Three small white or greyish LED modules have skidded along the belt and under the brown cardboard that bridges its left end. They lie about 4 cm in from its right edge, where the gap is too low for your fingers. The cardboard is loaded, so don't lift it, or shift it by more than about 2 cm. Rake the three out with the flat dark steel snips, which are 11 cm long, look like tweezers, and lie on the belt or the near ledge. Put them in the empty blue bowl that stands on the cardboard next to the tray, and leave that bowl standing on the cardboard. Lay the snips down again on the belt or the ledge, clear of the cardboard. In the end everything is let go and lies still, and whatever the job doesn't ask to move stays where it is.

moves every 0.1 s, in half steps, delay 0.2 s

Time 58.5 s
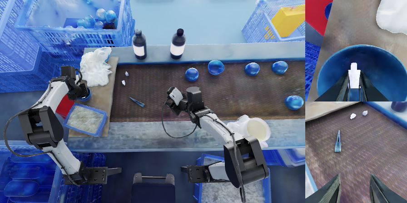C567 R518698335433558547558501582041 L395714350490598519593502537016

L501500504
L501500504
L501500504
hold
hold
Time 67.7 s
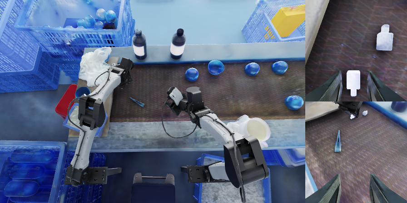C567 R518698335433558547558501582041 L451727381484592536593502537037

hold
L500498500501502499463
L500498500501502499463
L501498499501502499484
L503498497499500499485
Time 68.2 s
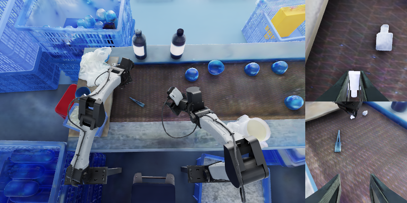C567 R518698335433558547558501582041 L451727381484592536593502536016

L501498496499500499485
L500500492496500499490
L499502487494500500490
L494482475490500501490
L492464460486500500490
L490422453486502500490
L489380449489502497490
L486348460499504496490
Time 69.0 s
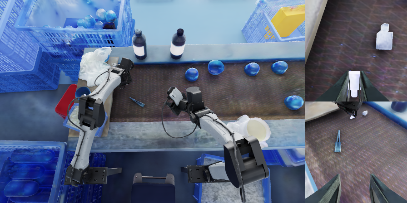C567 R518698335433558547558501582041 L450727379484593534594503535016

L482328473507506493490
L455346471507506493490
L428380464503506494490
L407426454496504496490
L405452456493504496490
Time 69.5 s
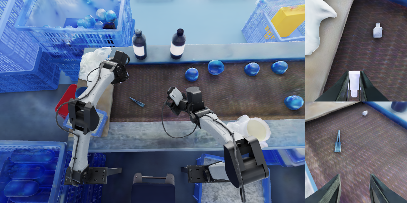C567 R518698335433558547558501582041 L446704373488594533595501532016

L415462460496506496490
L448460476501506496490
L451454479504506496490
L446450480506506494490
L431450473504506496490
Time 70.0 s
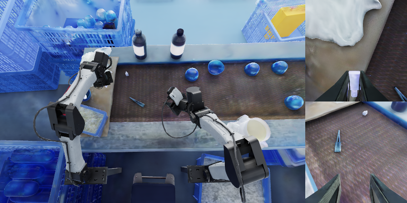C567 R518698335433558547558501582041 L429703364488596525595504532016

L441452480504504496490
L438452483507504496490
L438454480507504496490
L428456470504504496490
L444454483507502496490
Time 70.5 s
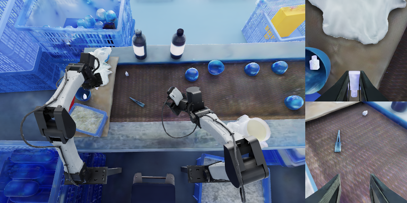C567 R518698335433558547558501582041 L417701359490597522595503531016

L441458491511500497490
L438464494513500499490
L441468494513498499490
L449492500513498499490
L465512504513500499490
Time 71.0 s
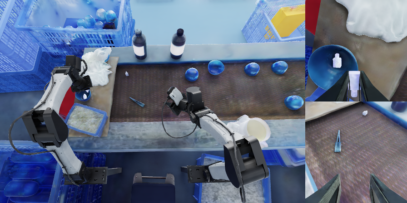C567 R518698335433558547558501582041 L404700355491597521595502532016

L483514506513502499490
L493512507510502499490
L496506510510500499490
L499506507507500499490
L499508501
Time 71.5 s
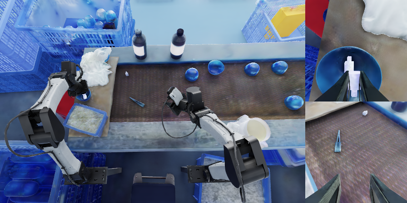C567 R518698335433558547558501582041 L398707353491597521595502533016

L499508501503500497490
L499506501
L497504503501500499490
L497510500
L497512497499498499490
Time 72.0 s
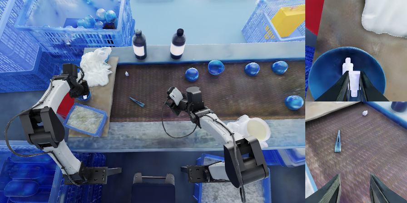C567 R518698335433558547558501582041 L398711352491597522595501532016

L497516497
L497510497
L497508500
L497504500
hold
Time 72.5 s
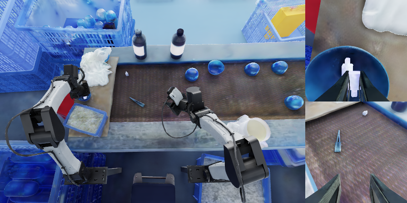C567 R518698335433558547558501582041 L398713352491597521595502532016

hold
hold
hold
hold
hold
hold
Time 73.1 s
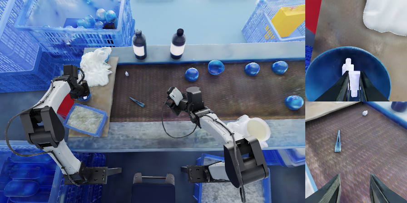C567 R518698335433558547558501582041 L398713352491597521595501532016

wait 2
L500500500499500499514
L500500500499500499512
L499498501500500500510
L499496501
L500494503
L500494503
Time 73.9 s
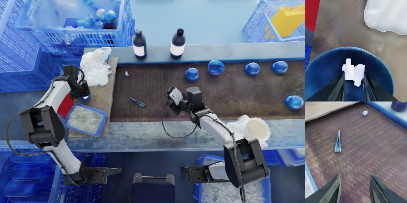C567 R518698335433558547558501582041 L398714351492598520595501533027

L500496497497500500500
L500496494
L500476492
L500458489499500501500
L500418506510496504500
L501384521521494507500
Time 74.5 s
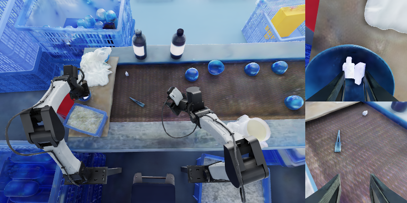C567 R518698335433558547558501582041 L398713351492598519595501533027

L525384540528494509500
L545396551532494510500
L549430541525496509500
L561460541520496509500
L561470547520496509500
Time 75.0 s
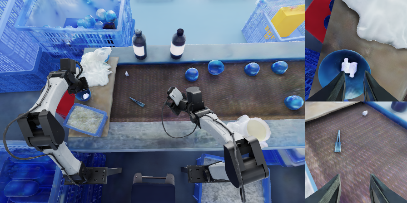C567 R518698335433558547558501582041 L401701356490596528594500534027

L562472557523496509500
L568484563520496509500
L570498560517496509500
L566500558517494509500
L568498557517494509500
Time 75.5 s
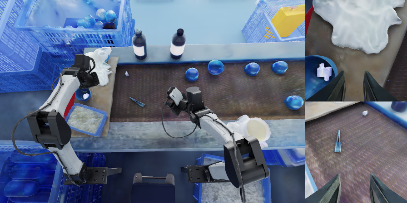C567 R518698335433558547558501582041 L415698363487593536595500533027

L569494558520494509500
L566492558520496509500
L568494557520496509500
L568494560520496509500
L568492560520496509500
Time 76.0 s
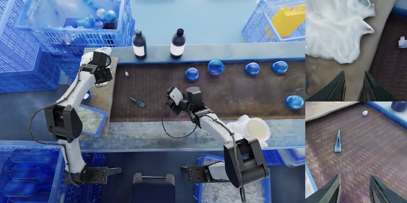C567 R518698335433558547558501582041 L430700373485589542595501532027

L568492563521496507500
L566494561523496506500
L563496561523496506500
L545496546518496504500
L541512547520496506500
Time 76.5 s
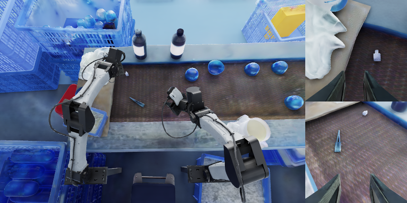C567 R518698335433558547558501582041 L444701385483584552595500530027

L538526550521498504500
L538530555524498504500
L534538543518498504500
L524534530514498506500
L518522524513498504500
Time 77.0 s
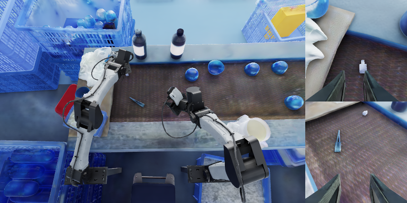C567 R518698335433558547558501582041 L452708392482580558595500530027

L513514521513498504500
L511510520513498504500
L511510517511498503500
L513514513508498503500
L513518510507498504500
